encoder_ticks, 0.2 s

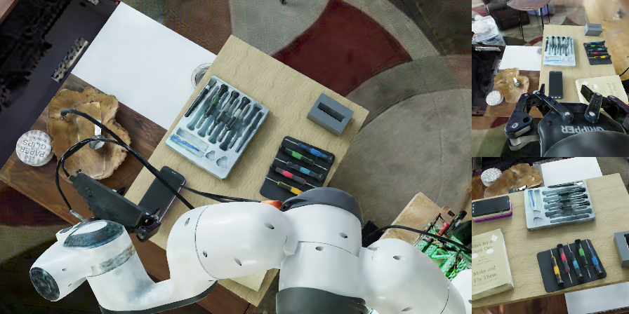R joints 8 44 28 -89 -58 101 -43, 620 191 420, 13 -63 -76, -98 -20 0, 88. Camera 331 192 1643, 16 -17 -97, -74 -68 0
2144,2553,2366,1033,1385,3200,1558,88

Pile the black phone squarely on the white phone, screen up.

done
